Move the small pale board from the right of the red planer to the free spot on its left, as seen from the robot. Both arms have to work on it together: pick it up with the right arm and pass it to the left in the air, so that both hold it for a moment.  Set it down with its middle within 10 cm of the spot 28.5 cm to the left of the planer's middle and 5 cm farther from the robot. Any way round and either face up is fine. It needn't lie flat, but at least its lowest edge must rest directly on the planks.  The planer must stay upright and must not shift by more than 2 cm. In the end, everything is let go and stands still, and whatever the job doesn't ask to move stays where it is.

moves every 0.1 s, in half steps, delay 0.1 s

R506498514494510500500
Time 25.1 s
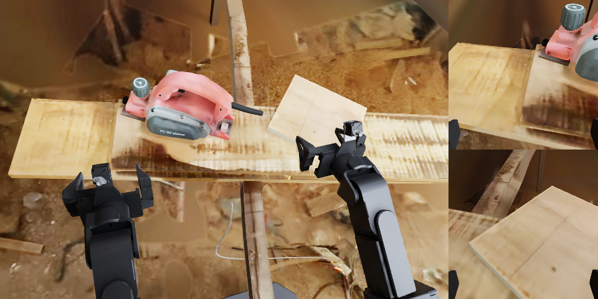C561 R575646350473537589596498529099e620656242 L465645319474535590596503526099e485656203

R512496529487518500500 L498494499
R516480559482530503500 L498494499
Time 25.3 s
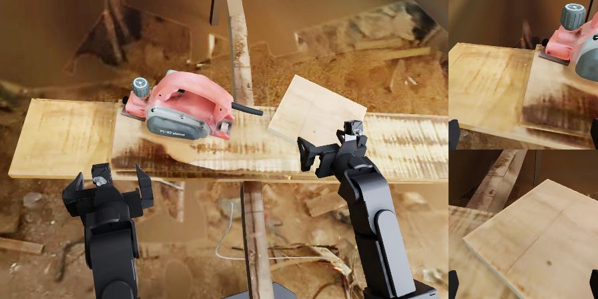C561 R577646351479542588597499523099e617657244 L465645319474535590596503526099e485656203

R521476577477538506500 L500496500
R520478585475542507500 L499496502
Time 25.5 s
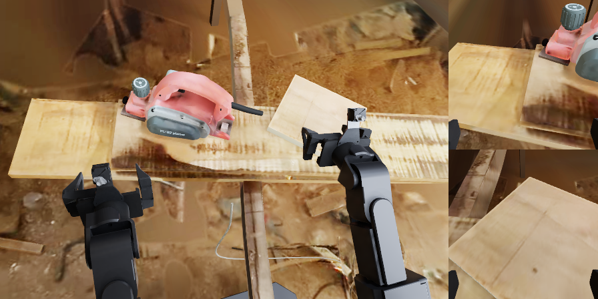C561 R581644358491550586600502509099e610657252 L465645319474535590596503526099e485656203

R524484582472544504500 L499496502
R519490583469542505500 L500494500
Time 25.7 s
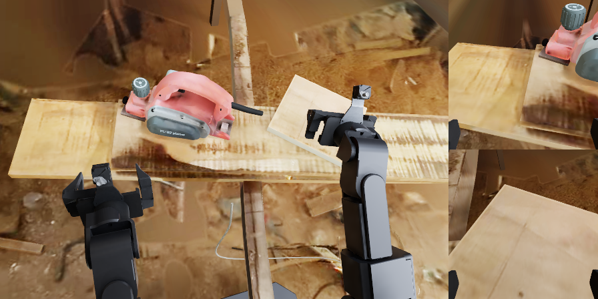C561 R585642366505558581600503492099e603655263 L465645319474535590596503526099e485656203

R519490585469542505500e448454624 L500496500
R517494576472538504500e462448612 L500496500
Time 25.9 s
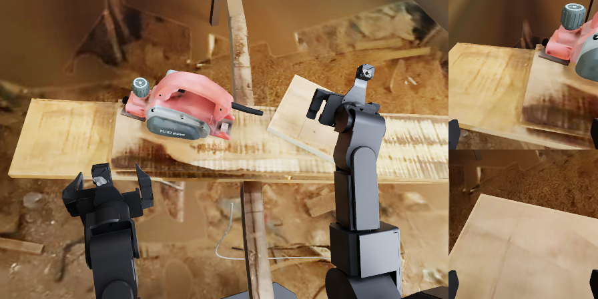C561 R588640373516567573597505475099e597651275 L465645318474535590596503526099e485656203

R514496567475530501500 L498496499
R513504546479522500500 L498494499
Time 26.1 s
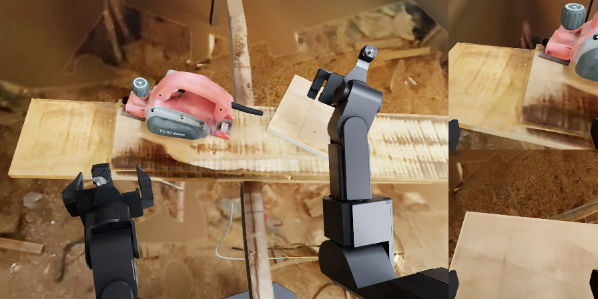C561 R590638380523572565593503463099e594646285 L465645318474535590596503526099e485656203

R507506533485514500500 L499494502
R501508517492506500500 L499496502
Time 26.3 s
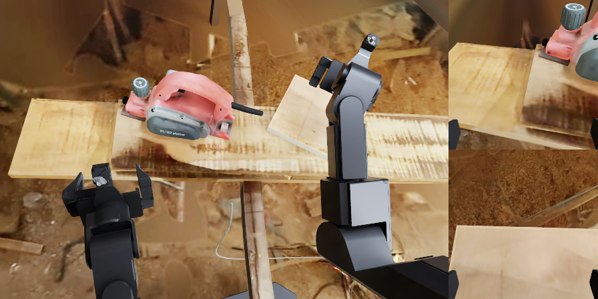C561 R591638383526575560591502458099e592643290 L465645318474535590596503526099e485656203

R498508508
R496504501 L498496499
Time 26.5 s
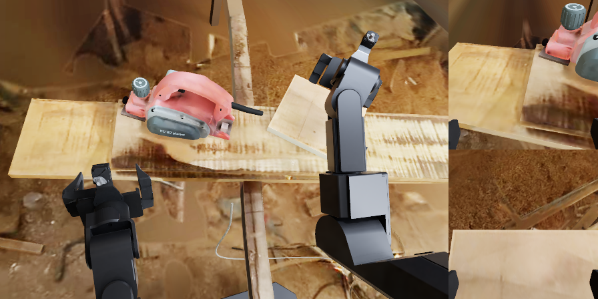C561 R591639384527576559590502457099e592642291 L465645318474535590596503526099e485656203

R496502501 L500496500
R496502501 L500496500
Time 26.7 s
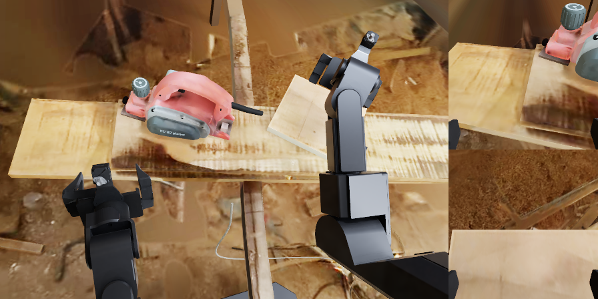C561 R591639384527576559590501457099e592642291 L465645318474535590596503526099e485656203

R496502501 L500496500
R496502501 L498494499
R496502501 L500494500
R496502501
hold
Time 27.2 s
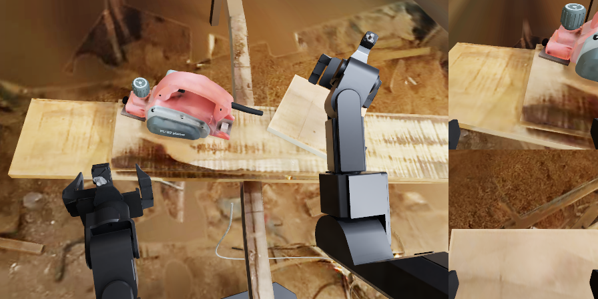C561 R591639384527577559590501457099e592642291 L465645318474535590596503526099e485656203

hold
hold
